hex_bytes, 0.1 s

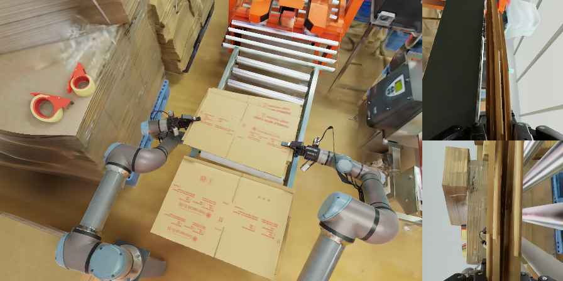R 373 1255 593, -93 7 35, 6 100 -3, 28. L -68 1290 762, 99 -8 11, -9 -100 2, 29. Camera 2126, 0 90 44, 100 0 0

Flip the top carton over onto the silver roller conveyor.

8027F97F079A8028044F87FD7FA8098167FE802FEE
